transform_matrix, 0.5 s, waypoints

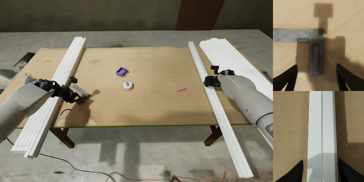R 836 -442 35, 58 -2 -81, -4 -100 0, 53. L 691 441 66, 42 -34 -84, -61 -79 1, 58. Base. Camera 157 62 714, 67 1 -75, 0 -100 -1
right matrix: 0.811 -0.042 0.583 0.836 -0.035 -0.999 -0.024 -0.442 0.583 -0.001 -0.812 0.035; gripper: 0.053
left matrix: 0.666 -0.615 0.422 0.691 -0.515 -0.789 -0.336 0.441 0.540 0.006 -0.842 0.066; gripper: 0.058
base: 0.000 0.000 0.000

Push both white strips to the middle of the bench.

right matrix: 0.804 -0.044 0.593 0.838 -0.031 -0.999 -0.033 -0.442 0.594 0.008 -0.805 0.037; gripper: 0.000
left matrix: 0.675 -0.612 0.413 0.690 -0.518 -0.791 -0.326 0.442 0.526 0.006 -0.850 0.066
